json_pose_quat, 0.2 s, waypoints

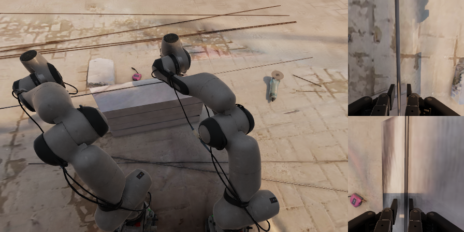R 707 139 321, 22 7 -97, -92 -30 -23, 22. L 524 698 313, 19 5 -98, 94 29 20, 23. Camera -168 46 1209, 57 3 -82, 8 -100 2
{"right": {"position": [0.707, 0.139, 0.321], "rotation": [0.094, -0.805, 0.582, -0.066], "gripper": 0.022}, "left": {"position": [0.524, 0.698, 0.313], "rotation": [0.062, 0.592, 0.800, 0.077], "gripper": 0.023}}

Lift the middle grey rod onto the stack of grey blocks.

{"right": {"position": [0.699, 0.133, 0.314], "rotation": [0.079, -0.802, 0.589, -0.060]}, "left": {"position": [0.519, 0.705, 0.317], "rotation": [0.058, 0.587, 0.804, 0.080], "gripper": 0.022}}
